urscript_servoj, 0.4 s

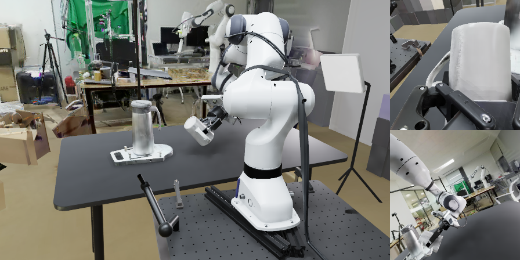R joints -17 42 7 -102 39 90 41, 473 88 113, -49 77 -41, 87 43 -23, 79. Camera -774 403 587, 91 -22 -34, -23 -97 2
servoj([-0.3010, 0.7403, 0.1170, -1.7882, 0.6723, 1.5723, 0.7135])
rq_move(25)

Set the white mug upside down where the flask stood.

servoj([-0.3646, 0.9952, 0.2232, -1.5553, 0.7560, 1.4134, 0.5265])
rq_move(143)
